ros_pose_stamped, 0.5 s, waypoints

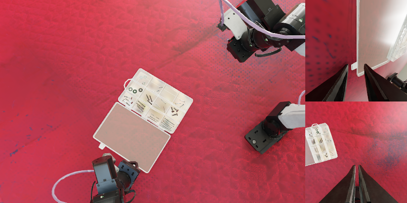R 271 -288 245, 37 -1 -93, 8 -100 4, 7. L 190 164 24, 15 -47 -87, 29 -82 49, 35. Camera 125 126 923, 23 -18 -96, -62 -79 0
right_pose: {position: {x: 0.2708, y: -0.2875, z: 0.2452}, orientation: {x: 0.981, y: 0.041, z: 0.190, w: 0.015}}
right_gripper: {position: 0.0066}
left_pose: {position: {x: 0.1899, y: 0.1640, z: 0.0240}, orientation: {x: 0.953, y: 0.164, z: 0.038, w: 0.252}}
left_gripper: {position: 0.0346}

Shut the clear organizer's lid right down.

right_pose: {position: {x: 0.2709, y: -0.2876, z: 0.2453}, orientation: {x: 0.981, y: 0.041, z: 0.191, w: 0.015}}
right_gripper: {position: 0.0056}
left_pose: {position: {x: 0.1863, y: 0.1653, z: 0.0211}, orientation: {x: 0.954, y: 0.164, z: 0.035, w: 0.250}}
left_gripper: {position: 0.0358}
